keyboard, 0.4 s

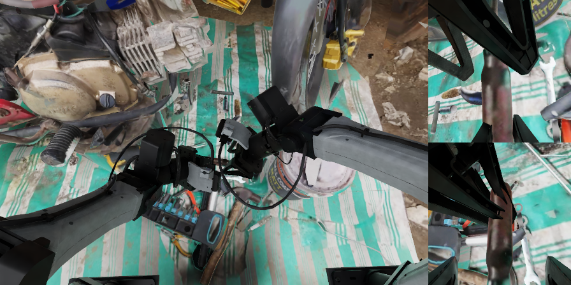R 46 531 172, -62 78 -8, 25 29 92, 67. L -3 555 174, 74 58 35, -7 58 -81, 16. Camera 715, 1 92 39, 100 -1 0

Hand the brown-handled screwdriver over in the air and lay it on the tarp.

R> a9 f6 s1 i1 L> x16
